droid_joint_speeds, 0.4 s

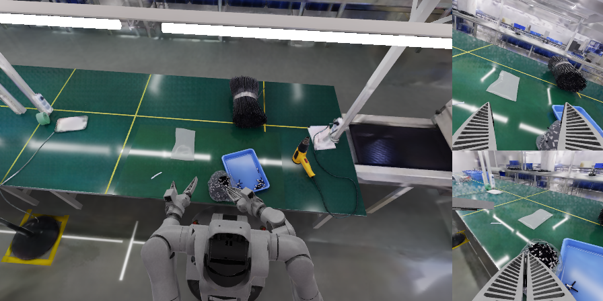R joints -107 -23 -9 -169 -1 -64 30, 335 16 213, 59 65 -48, 73 -68 -2, 2. L joints 141 -17 -8 -168 -17 31 -11, 359 253 230, 93 -1 -36, 11 -94 33, 119. Camera -175 7 1374, 55 3 -84, 8 -100 1

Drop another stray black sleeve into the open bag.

[0.39, 0.18, -0.49, 0.17, -0.15, -0.27, -0.38, 1.00, 0.00, 0.00, 0.00, 0.00, 0.00, 0.00, 0.00, 0.01]
